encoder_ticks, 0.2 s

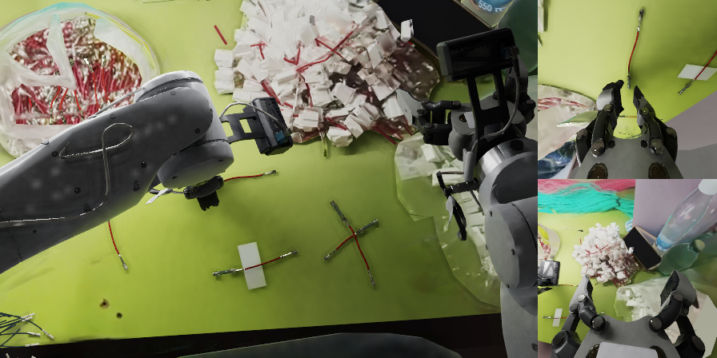R joints -88 -79 93 -127 -77 -2 63, 463 -245 195, 83 11 -54, 14 -99 1, 121. L joints 13 -74 6 -74 21 -12 -71, 410 54 32, 0 0 -100, -96 -27 0, 15. Camera 191 -8 1007, 22 -2 -98, -11 -99 0
1044,1149,3101,598,1167,2022,2761,121,2197,1201,2122,1207,2291,1909,1245,15

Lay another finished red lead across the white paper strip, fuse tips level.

1044,1149,3101,598,1167,2022,2761,121,2210,1191,2130,1228,2301,1904,1260,16
